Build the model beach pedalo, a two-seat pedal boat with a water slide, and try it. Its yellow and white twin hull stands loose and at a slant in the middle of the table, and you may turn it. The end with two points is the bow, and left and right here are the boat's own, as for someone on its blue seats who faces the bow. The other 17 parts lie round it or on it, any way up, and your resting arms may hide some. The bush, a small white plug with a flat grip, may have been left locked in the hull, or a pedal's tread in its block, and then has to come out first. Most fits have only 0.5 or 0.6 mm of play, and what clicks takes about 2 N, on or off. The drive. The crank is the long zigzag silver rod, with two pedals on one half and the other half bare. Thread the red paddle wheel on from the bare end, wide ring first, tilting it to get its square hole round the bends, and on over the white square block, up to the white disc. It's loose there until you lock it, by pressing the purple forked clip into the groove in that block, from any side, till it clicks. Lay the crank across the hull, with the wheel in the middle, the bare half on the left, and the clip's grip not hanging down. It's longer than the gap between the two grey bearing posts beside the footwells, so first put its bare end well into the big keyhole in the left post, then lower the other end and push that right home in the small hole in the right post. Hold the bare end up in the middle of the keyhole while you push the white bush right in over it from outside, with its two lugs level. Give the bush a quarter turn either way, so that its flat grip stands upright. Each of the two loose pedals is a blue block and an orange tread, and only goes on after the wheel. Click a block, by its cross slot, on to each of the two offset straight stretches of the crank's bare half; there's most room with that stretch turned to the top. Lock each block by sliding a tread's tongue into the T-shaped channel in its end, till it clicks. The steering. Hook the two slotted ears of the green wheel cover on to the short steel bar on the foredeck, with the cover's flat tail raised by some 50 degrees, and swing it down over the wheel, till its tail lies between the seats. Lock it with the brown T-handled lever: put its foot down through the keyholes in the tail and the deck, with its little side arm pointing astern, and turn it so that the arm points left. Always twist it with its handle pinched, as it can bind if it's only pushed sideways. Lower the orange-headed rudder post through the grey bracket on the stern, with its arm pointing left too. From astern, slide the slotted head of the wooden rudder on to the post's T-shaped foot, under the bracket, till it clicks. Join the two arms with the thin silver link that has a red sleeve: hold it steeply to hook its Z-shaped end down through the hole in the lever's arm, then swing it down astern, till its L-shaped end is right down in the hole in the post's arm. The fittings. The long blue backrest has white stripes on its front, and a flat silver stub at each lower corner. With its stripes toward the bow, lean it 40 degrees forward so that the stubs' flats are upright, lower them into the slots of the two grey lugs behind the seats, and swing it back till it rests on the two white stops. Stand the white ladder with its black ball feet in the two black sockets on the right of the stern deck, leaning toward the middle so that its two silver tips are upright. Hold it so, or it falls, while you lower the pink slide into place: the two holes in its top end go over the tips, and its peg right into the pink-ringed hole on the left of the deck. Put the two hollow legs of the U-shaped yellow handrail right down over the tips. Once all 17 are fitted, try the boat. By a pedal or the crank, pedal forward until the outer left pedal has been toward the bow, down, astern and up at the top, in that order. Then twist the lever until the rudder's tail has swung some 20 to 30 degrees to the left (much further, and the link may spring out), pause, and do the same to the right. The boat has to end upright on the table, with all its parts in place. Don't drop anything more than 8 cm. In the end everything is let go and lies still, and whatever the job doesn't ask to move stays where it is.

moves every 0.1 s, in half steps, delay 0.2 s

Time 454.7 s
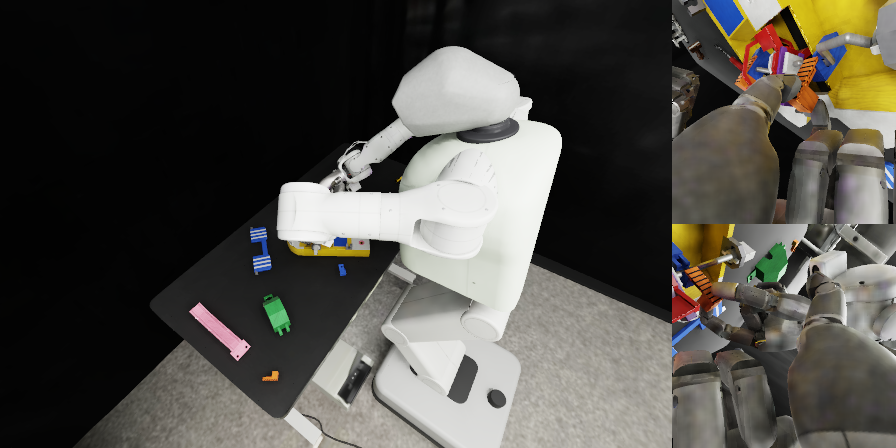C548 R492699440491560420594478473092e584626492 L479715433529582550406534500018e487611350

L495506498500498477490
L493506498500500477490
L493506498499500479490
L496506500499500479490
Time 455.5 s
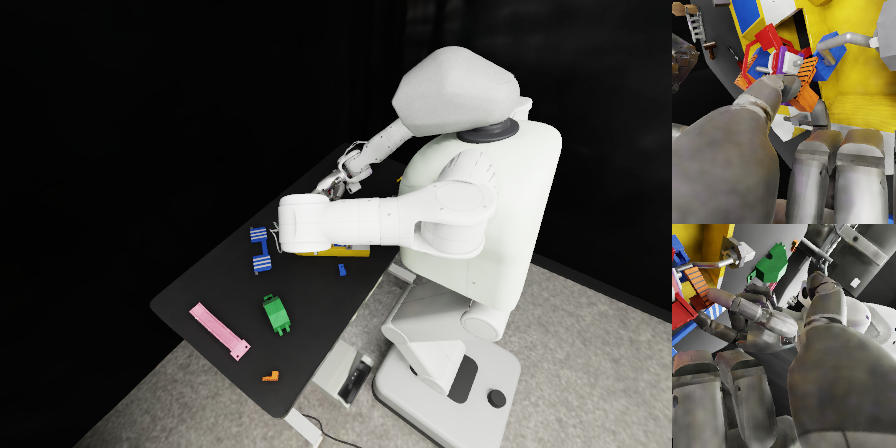C548 R492699440491560420594478473092e584626492 L477717433555568549423563499018e487616348

L496506500500500478490
L496506500500500477490
L496508500498500477490
L497512497498498477490
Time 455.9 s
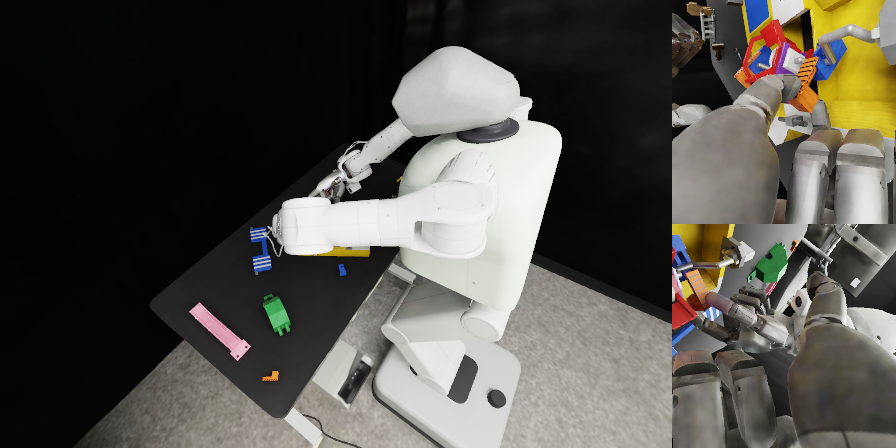C548 R492699440491560420594478473092e584626492 L475717433566556550436576500018e488619349

L500500500500500500490
L500500500500500500490
L504500499499500487490
L508496499
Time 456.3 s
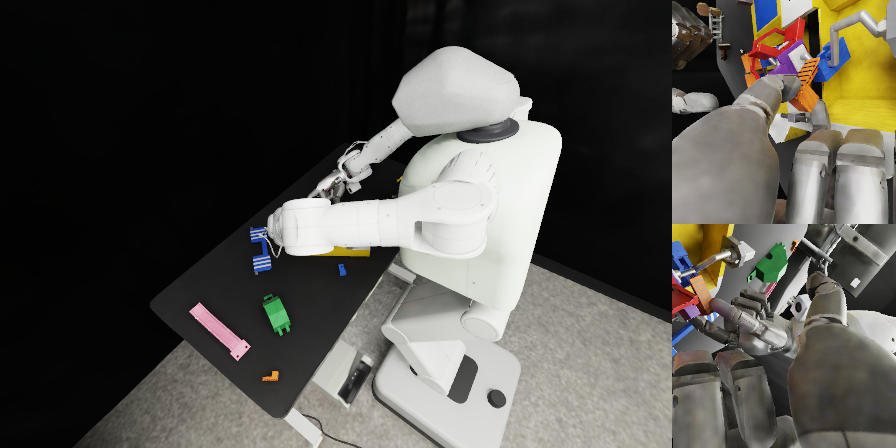C548 R492699440491560420594478473092e584626492 L475716433569552550440580500018e488619350

hold
hold
hold
hold
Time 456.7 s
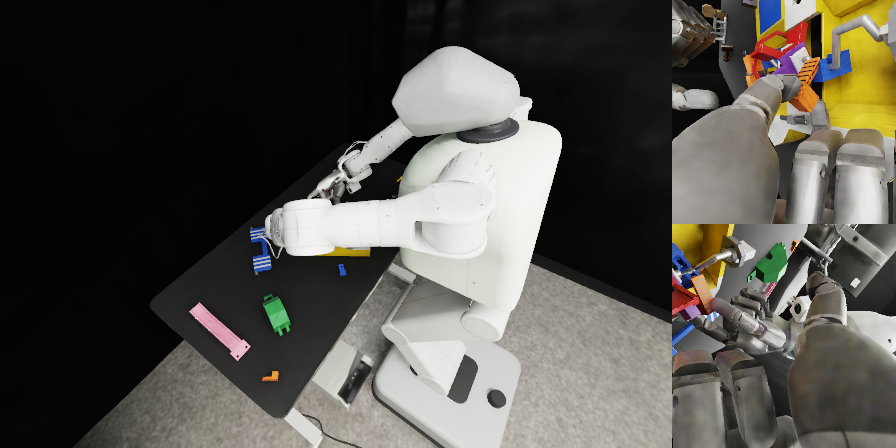C548 R492699440491560420594478473092e584626492 L475716433570551550441581500018e488620350

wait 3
L497494499
L494488500
L492486501
L489486500
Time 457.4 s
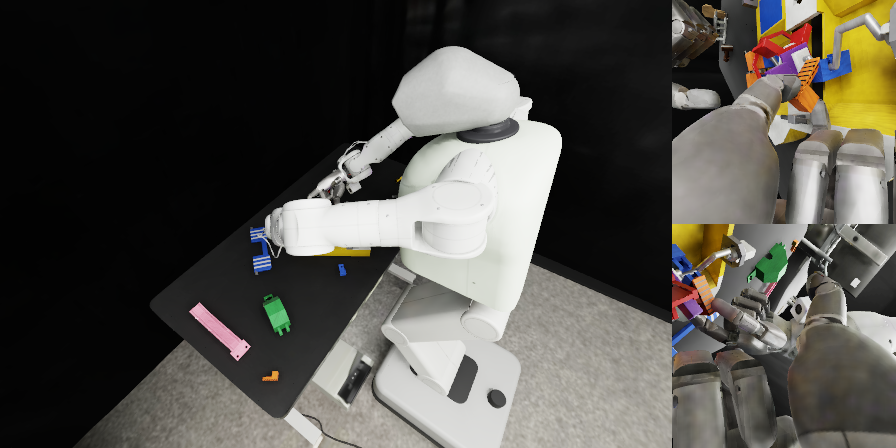C548 R492699440491560420594478473092e584626492 L475715433570551550441581500018e488620350

L491492499
L496498500
hold
hold
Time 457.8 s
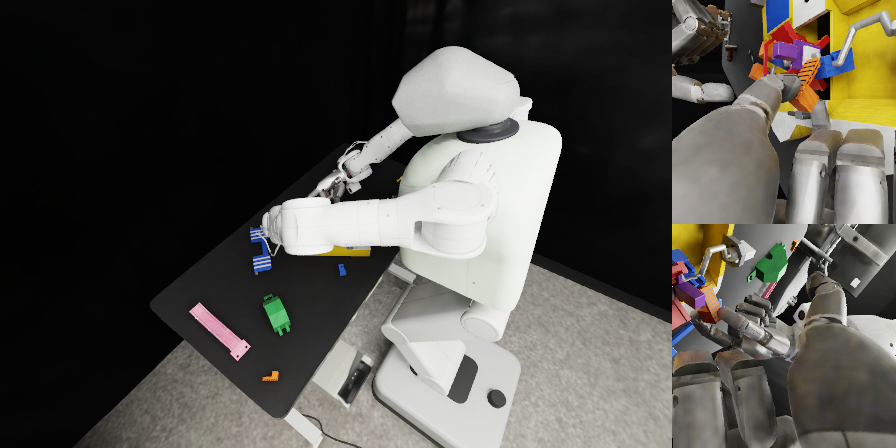C548 R492699440491560420594478473092e584626492 L474713433571551550442581500018e488618349

L496500500
L496500500
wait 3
L502498499500498511490
L506496500500498522490
L506492500500500523490
L506492500500500523490
L506494500498500524490
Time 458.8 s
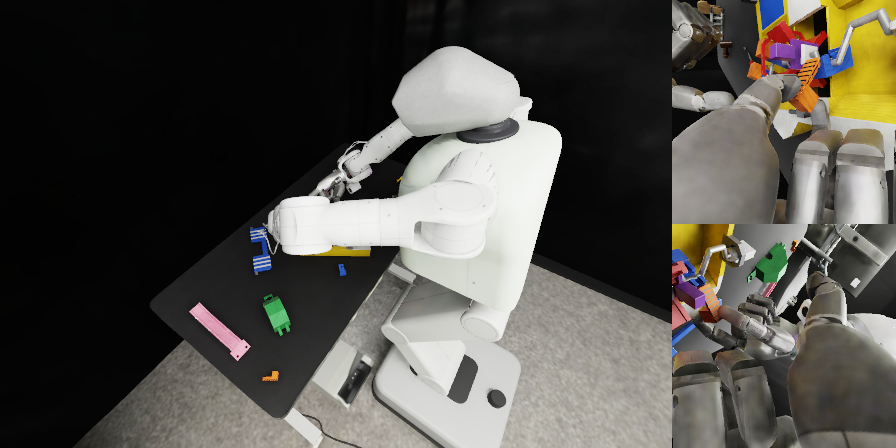C548 R492699440491560420594478473092e584626492 L475712433563559550432573499018e487615348

L506494500498500524490
L506494500499500526490
L506494500499500526490
L506494500500500523490
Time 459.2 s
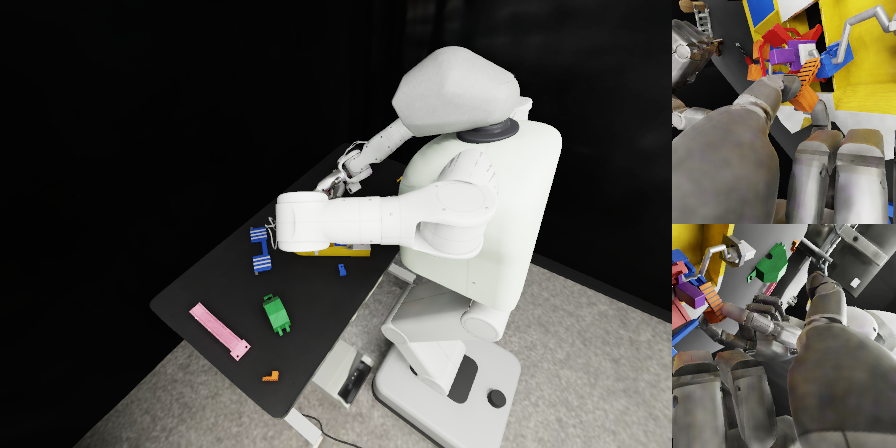C548 R492699440491560420594478473092e584626492 L476711433551570550419559499018e486611346

L507494502500500523490
L509494501498498524490
L509494501498500524490
L509496501500500523490
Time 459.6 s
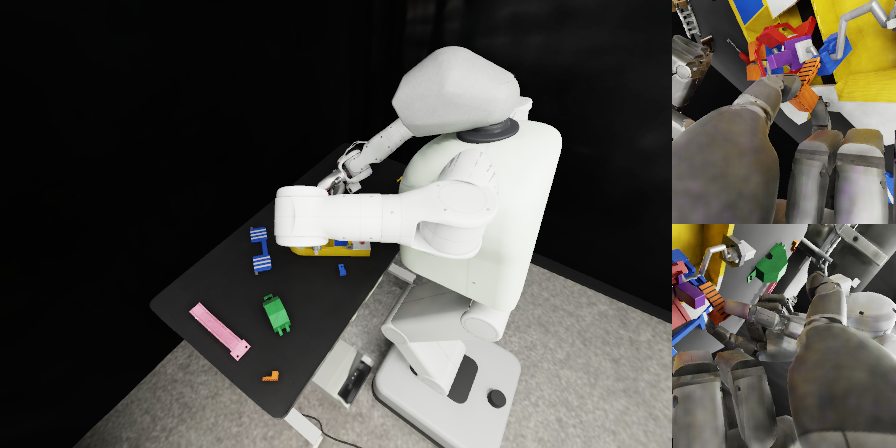C548 R492699440491560420594478473092e584626492 L478710433538578550411545498018e486609347

L508496499501500525490
L506496500499500515490
hold
hold
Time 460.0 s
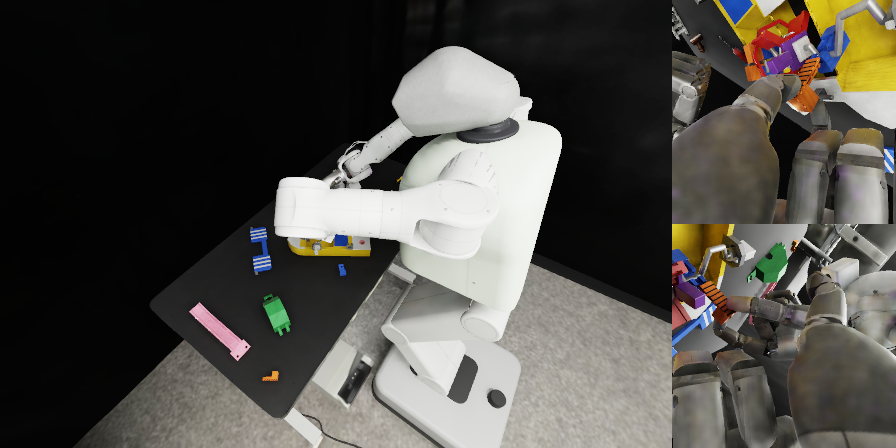C548 R492699440491560420594478473092e584626492 L479709433524583550405530497018e486607350

hold
hold
R502504510511498507460
R501510521522494513460
R500508517517494511469
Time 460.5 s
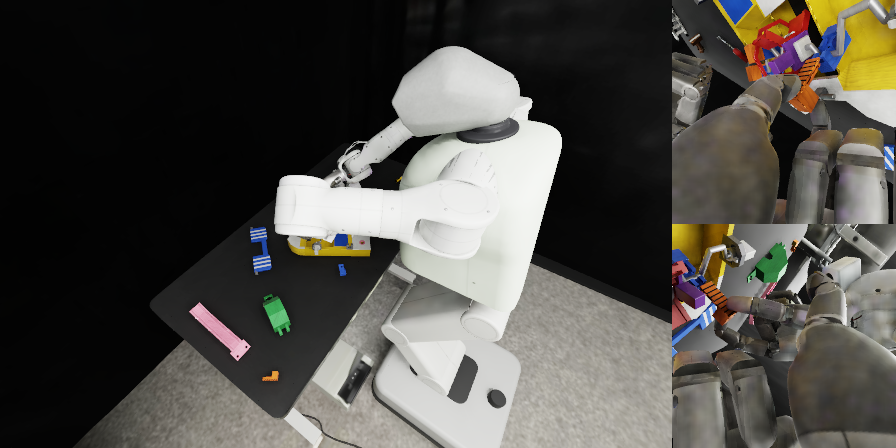C548 R492699440491561421594479473082e584626492 L479709433524583550404529497018e486607350

R502506516517494511490
R502510523523494515500
R500506517516496509500
R502506516516496509500
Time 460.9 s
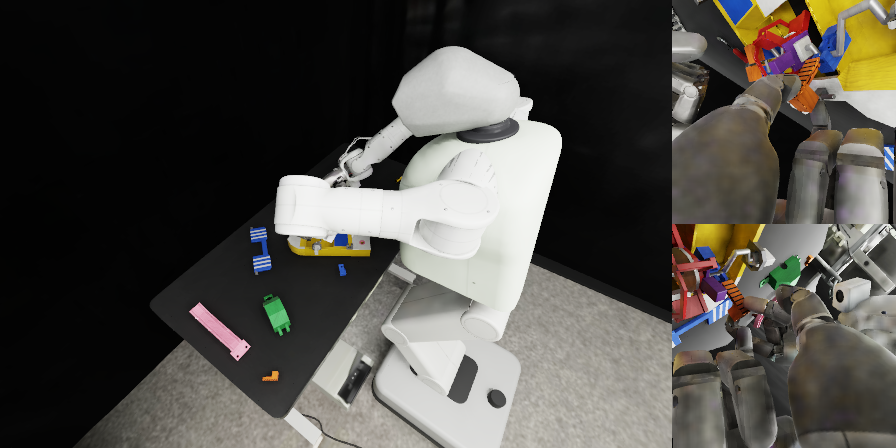C548 R493701444488571430597492475040e585624493 L479709433524583550404529497018e486607350

R502510523523494515500
R502508516517496511500
R501506515514496510500
R501508519519494512500
